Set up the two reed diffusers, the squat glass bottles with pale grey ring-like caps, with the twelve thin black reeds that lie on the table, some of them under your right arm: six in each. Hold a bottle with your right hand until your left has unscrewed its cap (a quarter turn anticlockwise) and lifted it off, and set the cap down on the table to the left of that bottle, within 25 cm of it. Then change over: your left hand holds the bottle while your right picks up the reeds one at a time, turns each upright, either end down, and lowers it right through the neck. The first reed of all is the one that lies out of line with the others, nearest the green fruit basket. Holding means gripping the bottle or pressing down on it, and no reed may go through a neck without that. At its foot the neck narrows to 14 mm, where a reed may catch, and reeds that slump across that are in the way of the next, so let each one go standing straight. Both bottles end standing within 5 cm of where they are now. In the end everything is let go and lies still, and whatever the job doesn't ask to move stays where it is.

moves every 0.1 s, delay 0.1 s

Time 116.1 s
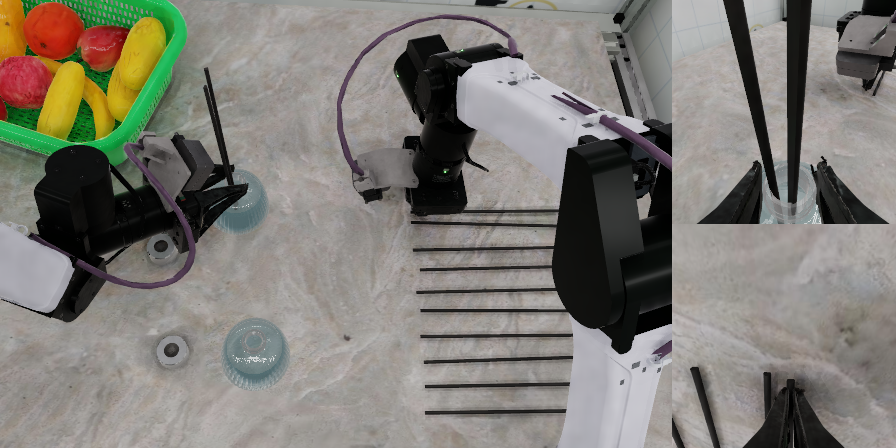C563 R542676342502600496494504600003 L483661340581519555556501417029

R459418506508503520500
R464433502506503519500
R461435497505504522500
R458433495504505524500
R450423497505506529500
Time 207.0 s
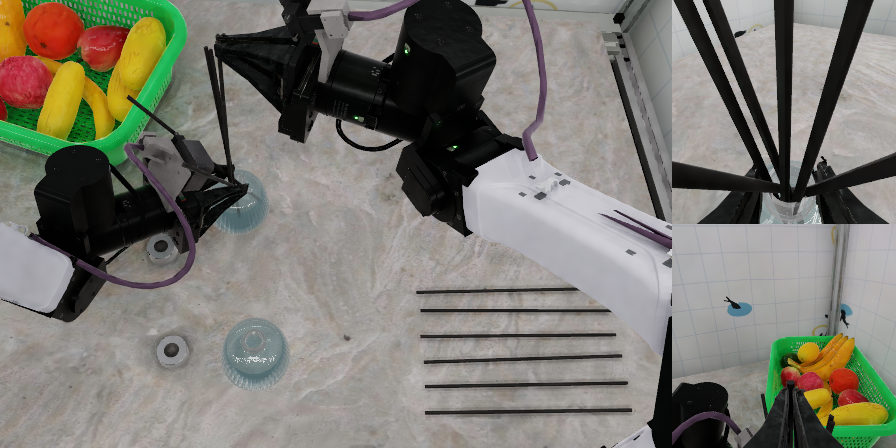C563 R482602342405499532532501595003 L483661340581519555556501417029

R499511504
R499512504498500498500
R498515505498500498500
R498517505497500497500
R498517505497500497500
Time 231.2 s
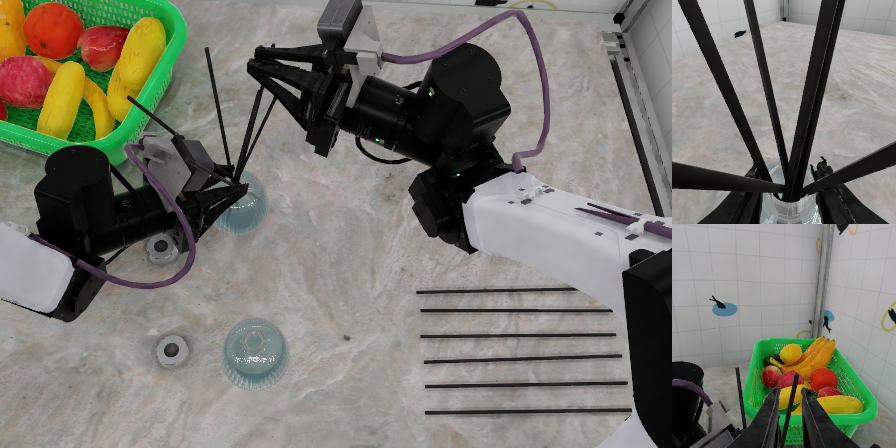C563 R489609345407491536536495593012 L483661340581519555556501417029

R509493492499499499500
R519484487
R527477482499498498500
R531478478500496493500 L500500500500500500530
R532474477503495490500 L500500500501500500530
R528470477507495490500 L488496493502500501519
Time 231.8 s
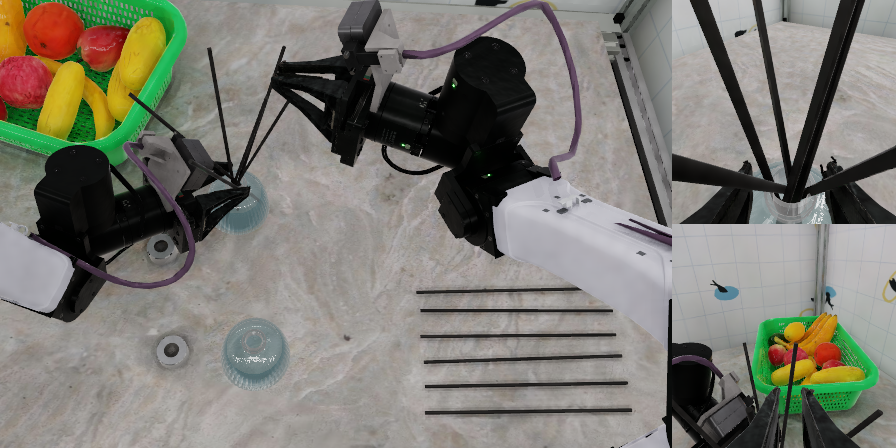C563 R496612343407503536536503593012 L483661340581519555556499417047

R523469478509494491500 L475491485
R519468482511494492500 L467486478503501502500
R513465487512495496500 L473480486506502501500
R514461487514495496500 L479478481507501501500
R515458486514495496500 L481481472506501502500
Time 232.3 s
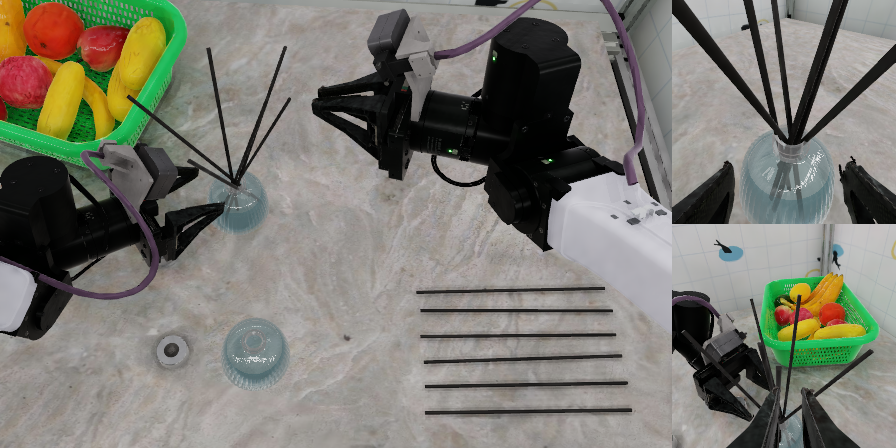C563 R505616338407521531533505594012 L474658334580519557558495419057

R517456487515495495500 L478482466505500503500
R518455486515494495500 L487478466506496503500
R518459485515494494500 L498480464506492504500
R516463486514494494500 L504486465504490504500
R518467484513494492500 L507489467502487504500
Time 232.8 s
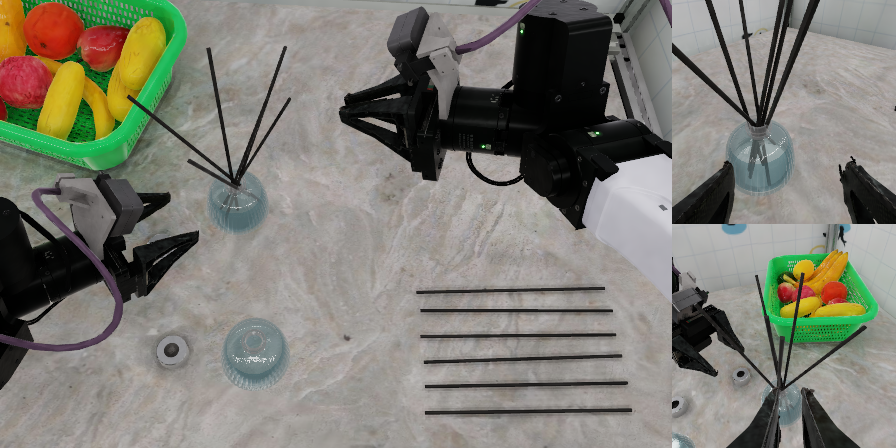C563 R511615336410532529531502595012 L471651320578518559561497421057

R519469484512493491500 L503491471501483504500
R516468486513494493500 L498496481500484505500
R517476485512493490500 L495500483500482505500
R520486483510493486500 L494506483499480506500
R522496483509493481500 L497509475499481506500
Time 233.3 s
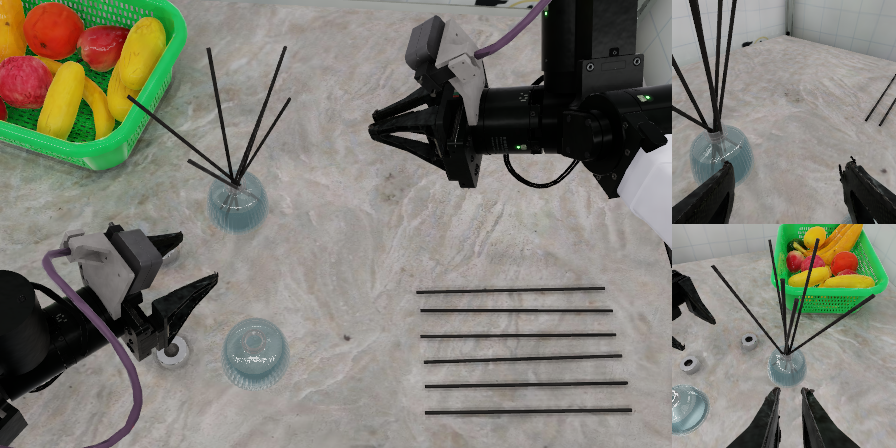C563 R518615332414545523525499597012 L477645305573518566568498426057

R524509485508493477500 L495506477500480506500
R522522487506493475500 L491508483500478506500
R521528489505494474500 L488510485500477506500
R515515496507495481500 L484510495501480505500
R515515497508495481500 L484508495502480505500
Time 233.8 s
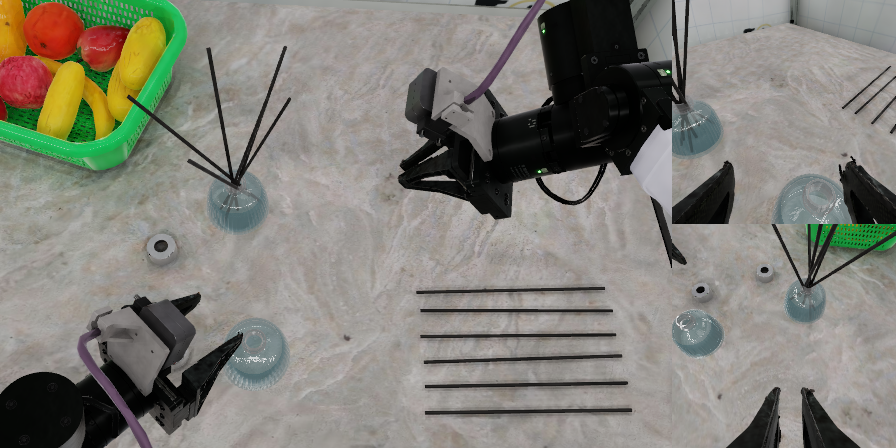C563 R527626324429569514516497599012 L483647290565522572574498433057

R513519497508495480500 L487506491503480504500
R509513499508495485500 L491503490504484503500
R511520498506496483500 L492503489504482503500
R514525498505496480500 L493501487504480502500
R510519499505496484500 L495496489504483500500
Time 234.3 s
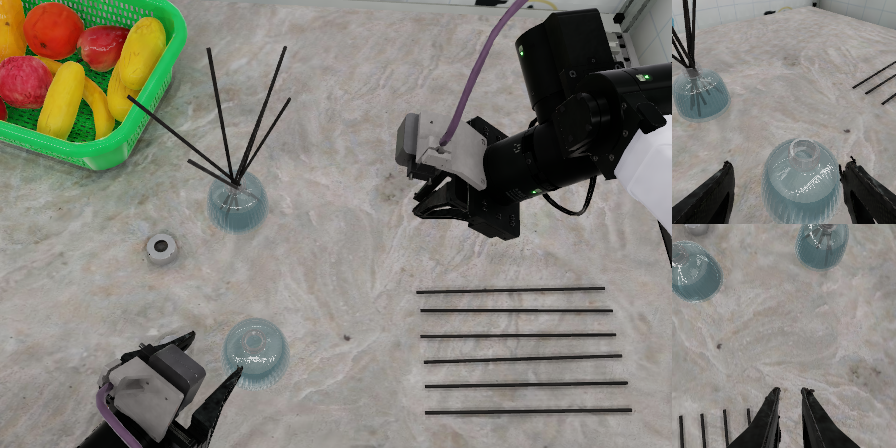C563 R532637320448585510509494599012 L484653281553527580583502444057

R512522499505496482500 L498495493505483499500
R514525499505496481500 L498498498505481499500
R511519501506497485500 L499499498505485500500
R512522502505496483500 L501500509505489500500
R513524503506496481500 L501500522505491499500
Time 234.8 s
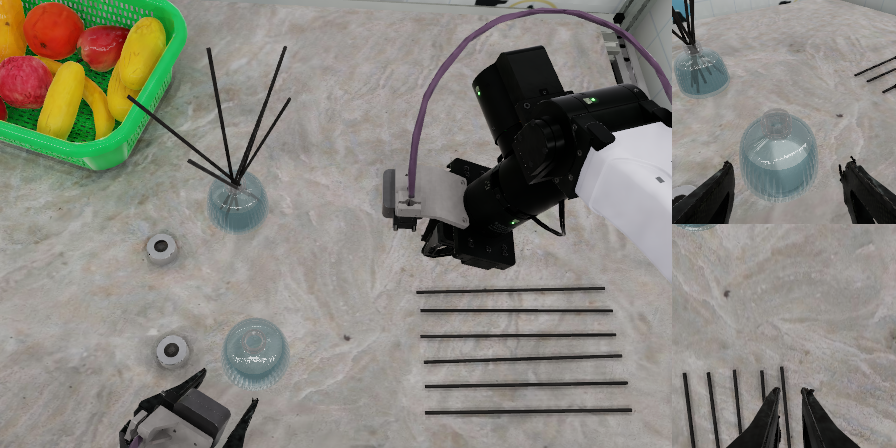C563 R537648316467594503503497600012 L487656276545527585588502453057

R510519505506496485500 L503499520505494499500
R510523505506497483500 L503494513505496499500
R510522510508497482500 L504490504504500499500
R507519511508497485500 L502492503504500501500
R503518516509499491500 L500495503504500502500
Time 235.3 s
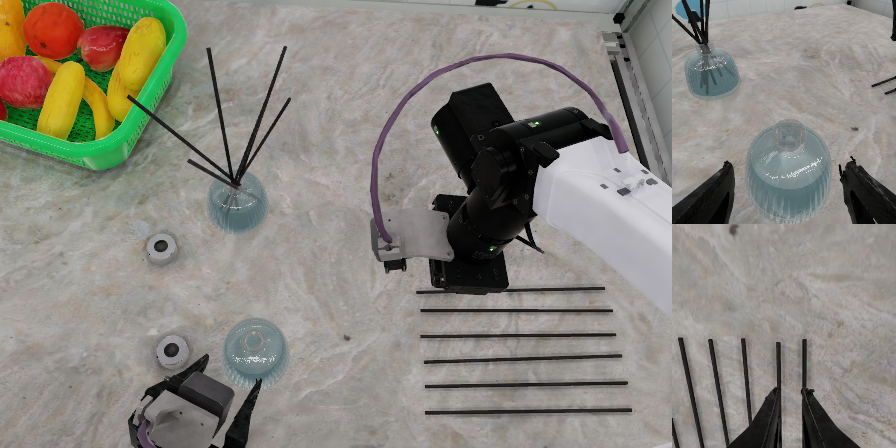C563 R542661310493600496494504600012 L488657281540525588591500459057

R501514521511501496500 L499495503504500503500
R498514522511502499500 L499496503504499503500
R495511522511502500500 L498497503504499504500
R493508522511501501500 L498497503504499504500
R493506521511501502500 L498497503504499504500
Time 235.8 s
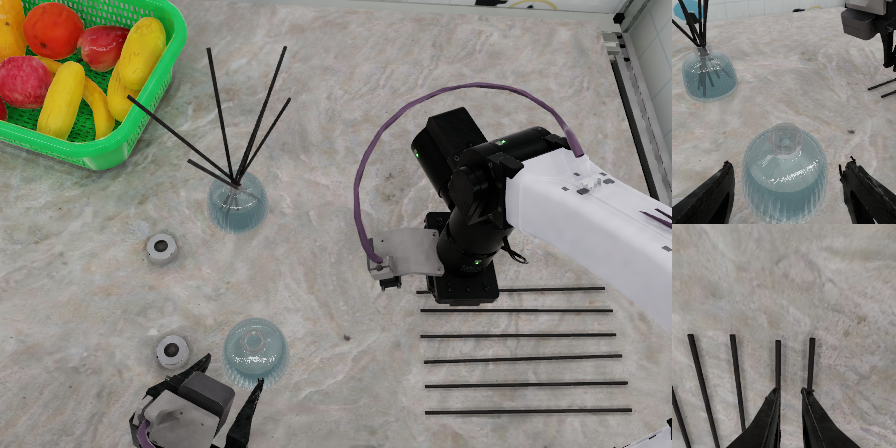C563 R544668311499600496494504600012 L488656281540525588591499459057

R493505520510501502500 L498497503504499504500
R493505519510501502500 L498497503504499504500
R493504519510501501500 L498497503504499503500
R493504519510501501500 L498498503503499502500
R493500518509501502500 L497498503502498501500
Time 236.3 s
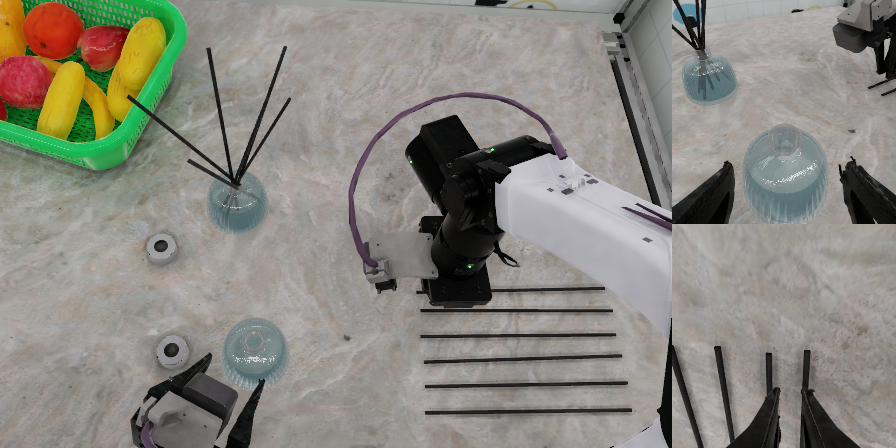C563 R544672312499600497493503600012 L488656281541524588591502458057

R494498518509502502500 L497498503
R494496517509502502500 L496499503
R494496517509502502500 L496499503
R494495517509502502500 L496499503
R494495516509501503500 L496499503
R494495517509501503500 L496499503
R494495517509501502500 L497499503
R495495517509501502500 L497499502
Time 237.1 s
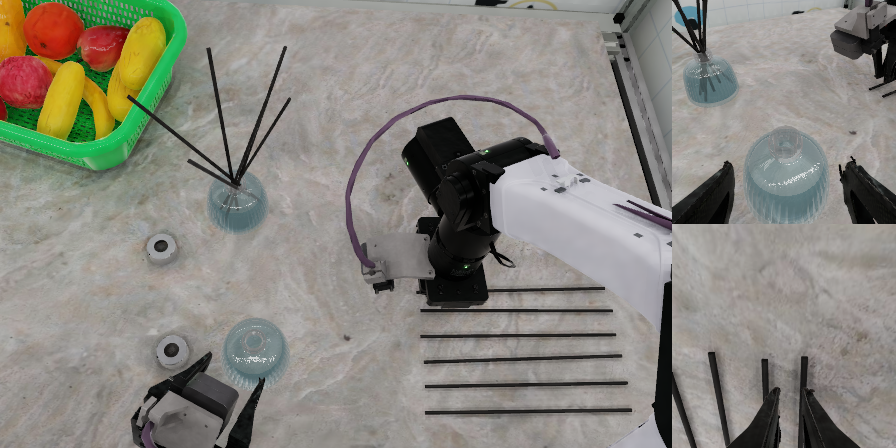C563 R543673312500600497493503600012 L488656281540524589591502458057

R495495517510501502500 L498499501
R494495517510501502500
R494495516509501502500
R494494516509501503500
R494494516509501503500
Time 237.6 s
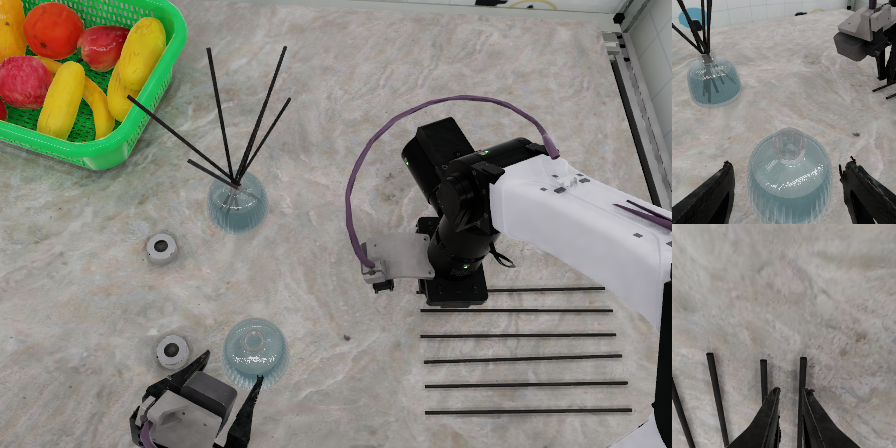C563 R543673312500600497493503600012 L488656282539523589591503459057

R494494516509502502500
R495494516509502502500
R495494517509502502500
R494494516509502502500
R494494516509502503500
R494494516509502503500
R494494516509501502500
R495494517510501502500
R495494517510502502500
R495494517509501502500
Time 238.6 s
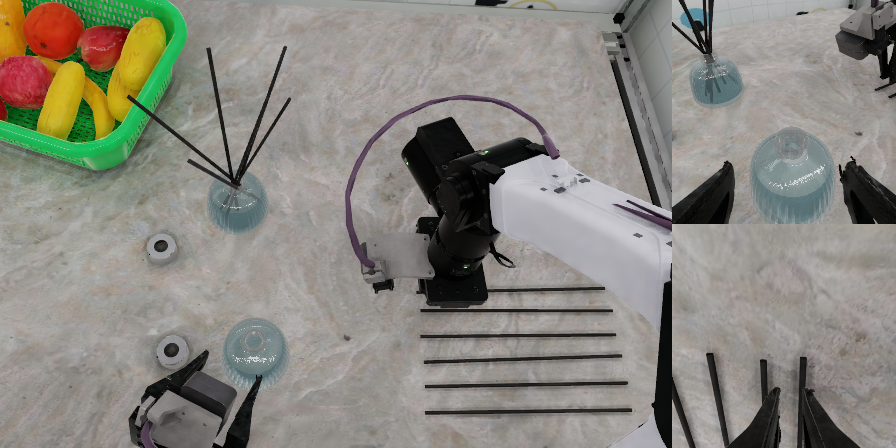C563 R543673312499600497493503600012 L487656282539523589591503459057

R494494516509501502500
R494494516509501503500
R494494516509501503500
R494494516509501502500
R495494516509501502500
R495494516509501502500
R495494516509501502500
R495494516509501502500
R495494516509501502500
R494494516509501502500
R494494516509501503500
R495494515508502503500
R495494513508501502500
R495494513508501502500
R496494512507501502500
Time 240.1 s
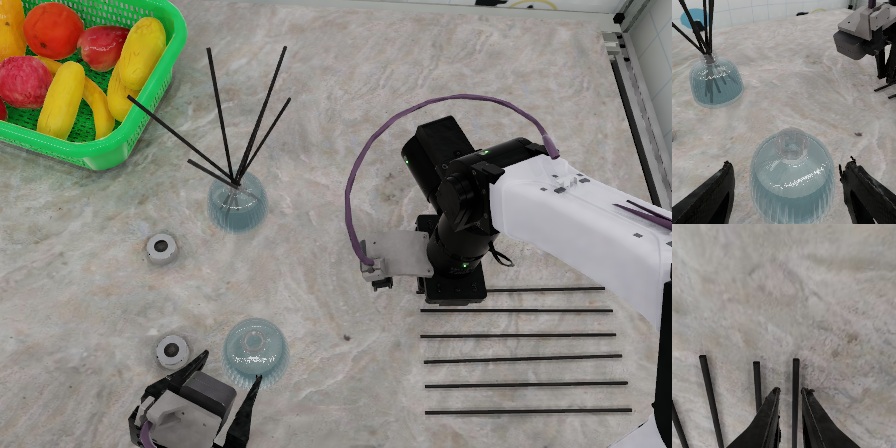C563 R543673313499600499493501600012 L487656282539523589591503459057

R495494512507501502500
R495494512507501502500
R496494512507501502500
R496494512507501502500
R495494512507501502500
R496494512507501502500
R496494512507501502500
R495494512507501502500
R496494512507501502500
R496494512507501502500
R495494512507501502500
R496494512507501502500
R496494512507501502500
R495494512507501502500
R495494512507501502500
R496494512507501502500
R496494512507501502500
R495494512507501502500
R495494512507501502500
R496494512507501502500
R496494512507501502500
R495494512507501502500
R495497513507501502510
R494499515507501502510
R494501517508500502505
R494503517507500502500
R494502516507500502500
R495500514507500502500
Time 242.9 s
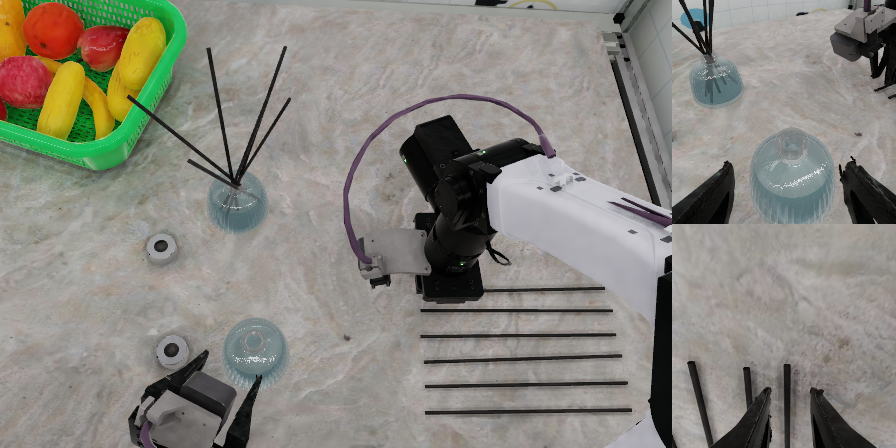C563 R542675315499600500493500600022 L487656282539523589591503459057

R495498513507500502500
R496497512506500502500
R496497512506500502500
R496497511506500502500
R496497512506500502500
R496497512506500501500
R497497511506500501500
R497497512506500501500
R496497511506500502500
R496497511506500502500
R496497511506500502500
R496497511506500502500
R496499511505501501500 L504504506501501500500
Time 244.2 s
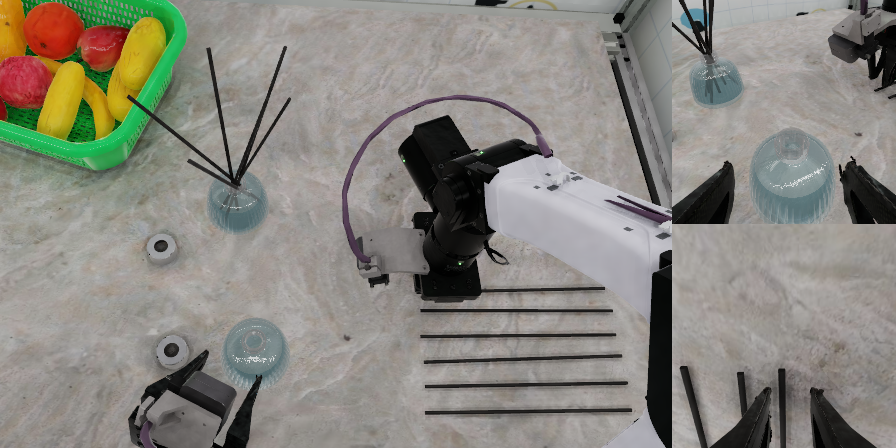C563 R542675315498600501493499600022 L487656282539523589591503459057

R497502509504501501500 L508507513502502499500
R498507506501501500500 L511511518502504499500
R499511504500501499500 L514512517502506498500
R500512503499501499500 L517508515502508496500
R500511503499501499500 L520506514503509495500
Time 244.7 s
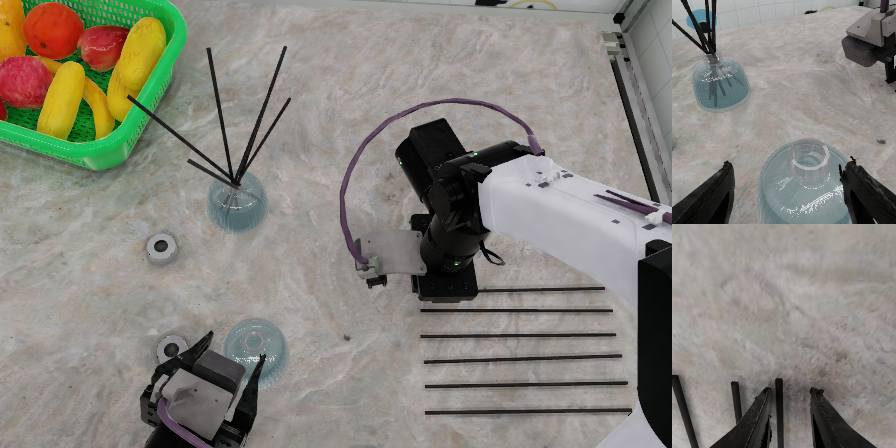C563 R542678315499600499493501600022 L489660289536522591592507461057

R499510503 L516501508502509495500
R500511502499501499500 L513497502502508494500
R500511502499501499495 L510496497501507496500
R500511502499501499495 L507499497500505498500
R500511501499501499493 L505502497499504499500
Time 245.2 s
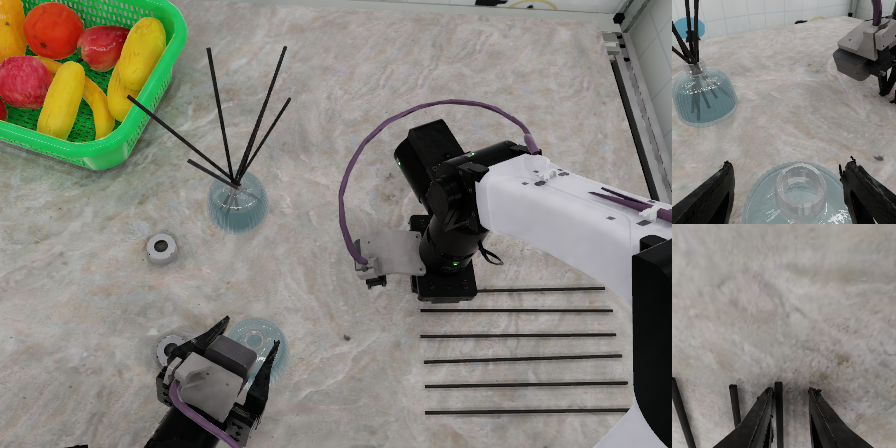C563 R542678316500600499493501600019 L491660292541518590591504458057

R500511500498501499493 L504503497499504499500
R501511500498501499494 L504503497499504499500
R501511498498501499495 L504503497499504499500
R501511497497501499495 L504503497499504499500
R501511496497501499495 L503503497499504500500
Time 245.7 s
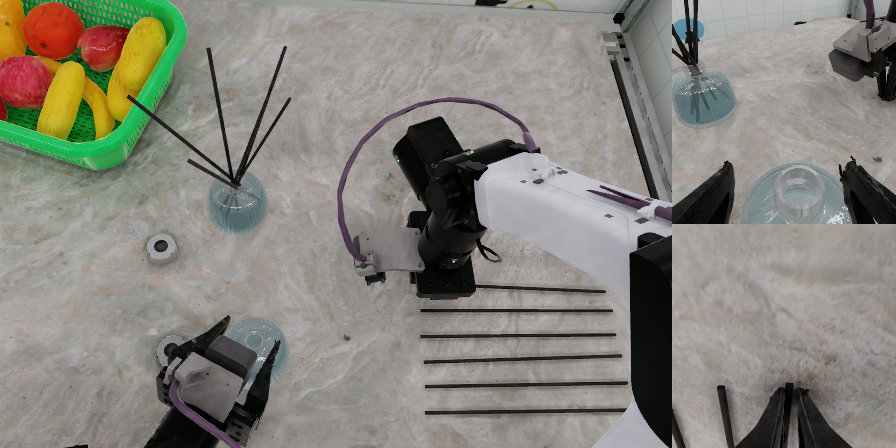C563 R542678317500600501493499600004 L492660292541518589590504458057

R501511495496501499500 L502503498499503500500
R501511494496501499500 L501504498
R501511494496501499500 L501504499
R501511494496501499500 L501504499
R500498493497501499506 L501504499
R500486492498501500500 L501504499
R500474491 L501504499
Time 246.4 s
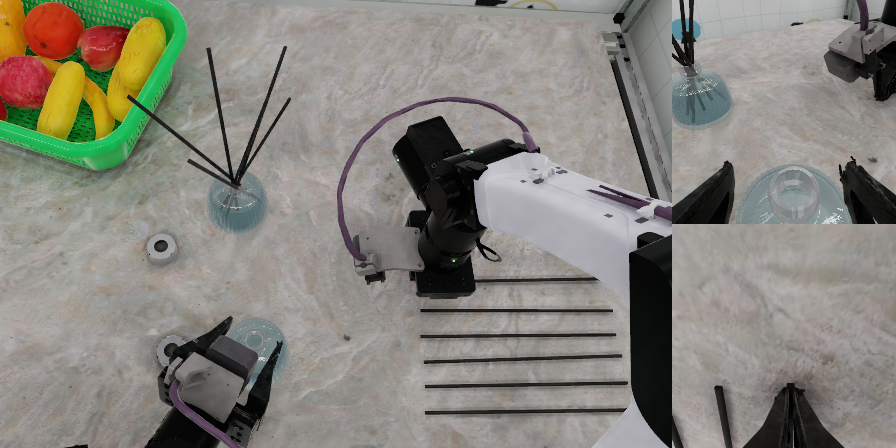C563 R542678317500600501493499600003 L492660292542518589590503457057

R499462491500501501500 L500503499
R490449496504501505500 L499502499
R481441500506501510500
R476441499506501513500
R472445495504502516500
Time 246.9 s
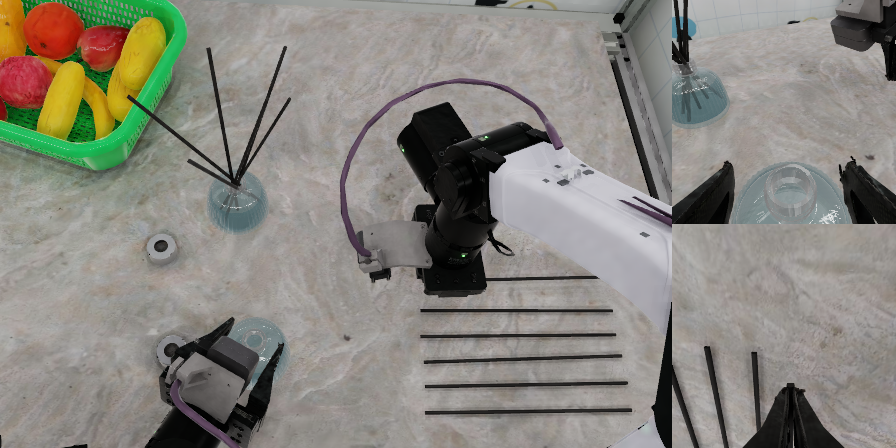C563 R541665315498600501493499600003 L493660292544518588589503455057

R469448491502502518500
R465447490502502520500
R472457492503502517500
R472456492503502518500
R471453491503502519500
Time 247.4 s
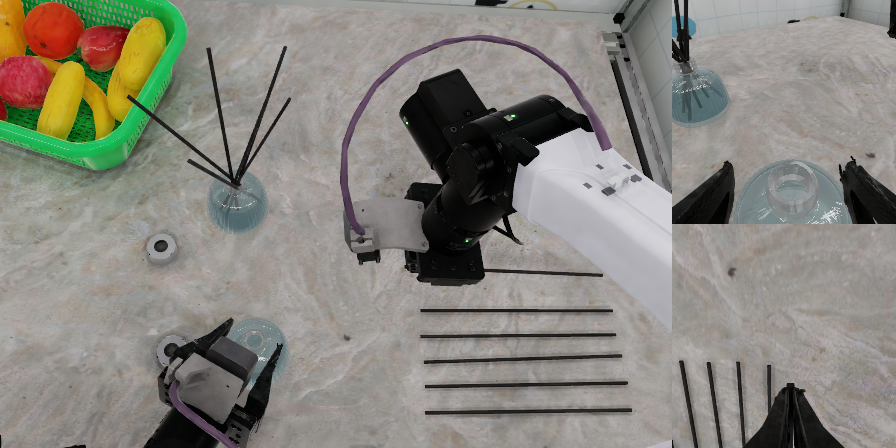C563 R533653311484599501494498600003 L492661292544518588589503455057

R466445492504501522500
R471452494505501519500
R473451492505501520500
R473449490504501521500
R470444490505501523500
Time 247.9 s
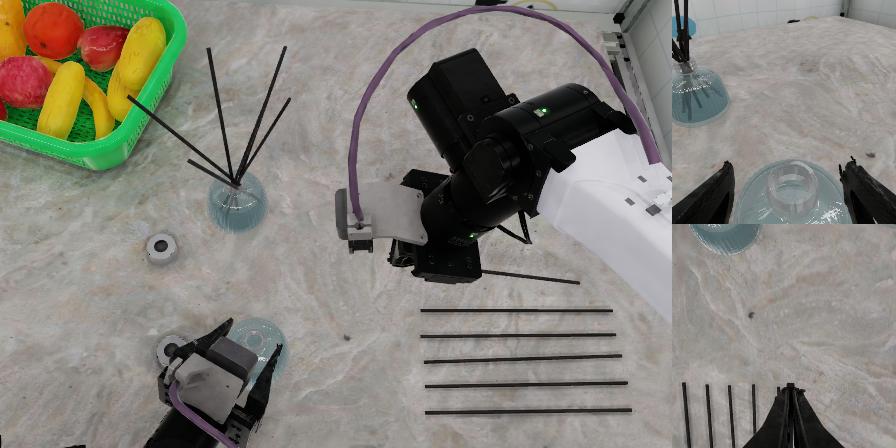C563 R526642309468595503496496600003 L492661292544518588589503455057

R468438489506501526500
R469436487506501527500
R471440487505501526500
R472438487505500527500
R472437486506500528500
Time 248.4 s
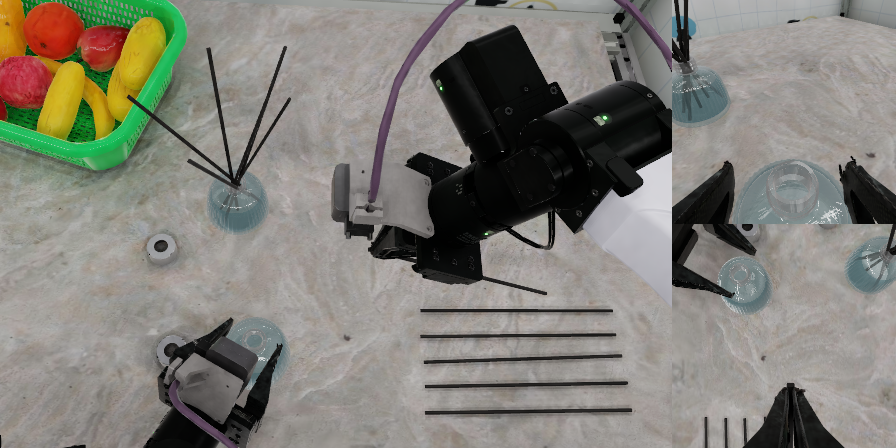C563 R519628305450587506500493600003 L492661292544518588589503455057

R476441487506500526500
R475437487508500529500
R474433487509499531500
R477442490509499528500
R479442487509498529500
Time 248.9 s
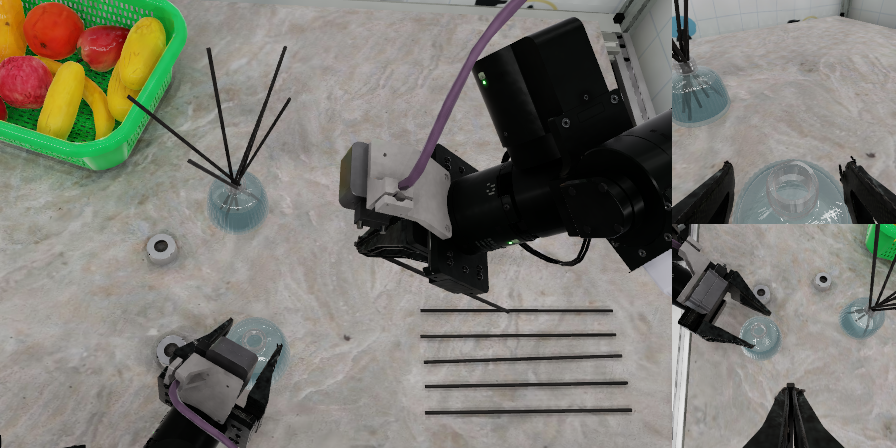C563 R513612300430571510505491600003 L492661292544518588589503455057

R480443484508498531500
R481441481508498534500
R482437479510498536500
R483436478511498537500
R484437478512497537500
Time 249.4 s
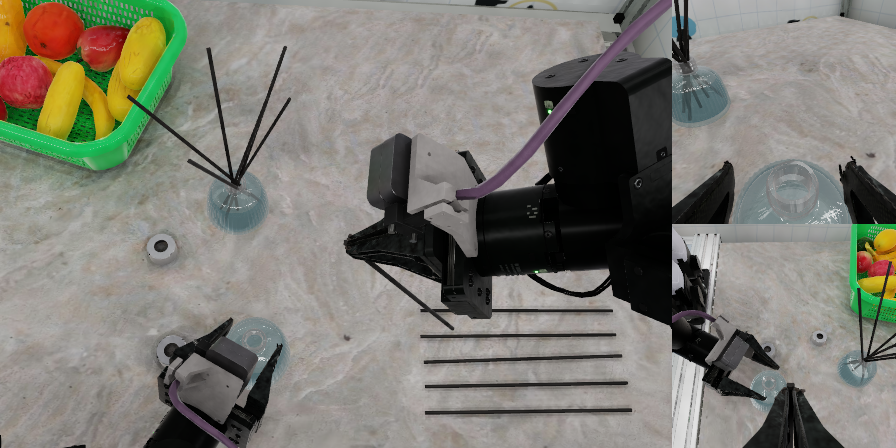C563 R510601293413548514511491599003 L492661292544518588589503455057

R487439478512497537500
R489440478512497537500
R492442477513498537500 L500500500500500500495
R494442476514498537500 L500500500500500500495
R498448478514499536500 L500500500500500500493
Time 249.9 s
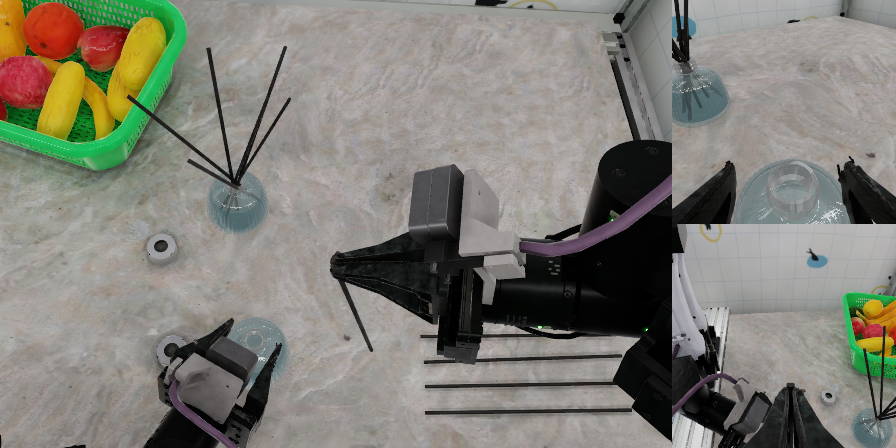C563 R506594286403517515514494599003 L492661292544518588589503455053

R503452482515501536500 L501500500500500500493
R502462491513502529500 L500500500500500500493
R500467497513502522500 L500500500500500500493
R500468500513502518500 L500500500500500500493
R500472500512502515500 L501500500500500500493
